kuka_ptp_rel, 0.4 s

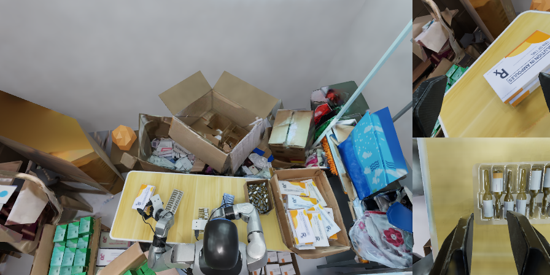R joints -78 -10 85 -4 90 63 -24, 150 62 39, 0 24 -97, 100 0 0, 28. L joints 2 42 15 -31 -56 59 72, 235 382 144, 46 81 -36, 66 -58 -48, 81. Camera -87 45 1249, 57 3 -82, 5 -100 0

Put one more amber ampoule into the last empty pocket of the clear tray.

R: PTP_REL {A1 -4.61, A2 -1.57, A3 -2.49, A4 0.52, A5 0.77, A6 1.82, A7 4.22}
R: GRIP(82.0)
L: GRIP(82.1)
